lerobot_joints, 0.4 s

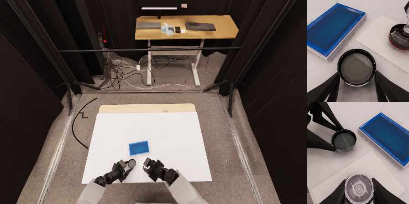R joints 7 -5 34 67 17 -5 21, 362 111 64, 38 66 -65, 87 -50 0, 33. L joints -11 23 -19 -57 4 -22 30, 372 226 22, 57 -62 -53, -73 -68 0, 49. Torso joints -135. Base. Camera 161 60 1037, 57 2 -82, 2 -100 -1
{"right_j1.pos": 7.4, "right_j2.pos": -5.4, "right_j3.pos": 33.9, "right_j4.pos": 66.9, "right_j5.pos": 16.5, "right_j6.pos": -4.9, "right_j7.pos": 21.5, "right_grip.pos": 37, "left_j1.pos": -10.7, "left_j2.pos": 23.3, "left_j3.pos": -19.0, "left_j4.pos": -56.6, "left_j5.pos": 3.8, "left_j6.pos": -22.3, "left_j7.pos": 30.0, "left_grip.pos": 54, "t1.pos": -135.0, "forward.pos": 0.0, "left.pos": 0.0, "turn_left.pos": 0.0}

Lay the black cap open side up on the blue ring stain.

{"right_j1.pos": 6.9, "right_j2.pos": -4.7, "right_j3.pos": 33.9, "right_j4.pos": 64.4, "right_j5.pos": 16.5, "right_j6.pos": -3.5, "right_j7.pos": 20.9, "right_grip.pos": 0, "left_j1.pos": -9.6, "left_j2.pos": 22.6, "left_j3.pos": -19.3, "left_j4.pos": -53.7, "left_j5.pos": 3.5, "left_j6.pos": -24.5, "left_j7.pos": 30.1, "left_grip.pos": 50, "t1.pos": -135.0, "forward.pos": -0.1, "left.pos": 0.3, "turn_left.pos": 0.0}
